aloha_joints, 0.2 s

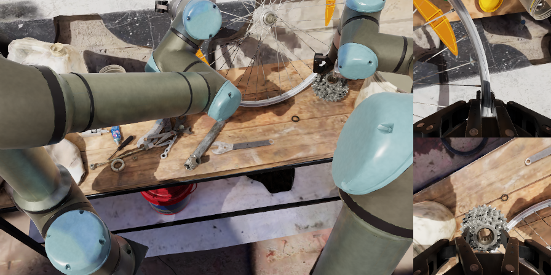R joints 96 -66 89 -126 -94 2, 673 -123 166, 23 -4 -97, -5 100 -5, 61. L joints 61 -87 118 -161 -36 -29, 634 353 328, 71 54 -45, -49 84 24, 18. Camera -96 -3 844, 54 19 -82, 34 -94 0
[1.063, -1.525, 2.065, -2.802, -0.621, -0.509, 0.21, 1.671, -1.160, 1.555, -2.202, -1.646, 0.042, 0.70]

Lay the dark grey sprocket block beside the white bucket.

[1.063, -1.525, 2.065, -2.803, -0.621, -0.509, 0.00, 1.607, -1.061, 1.463, -2.029, -1.597, 0.238, 0.23]
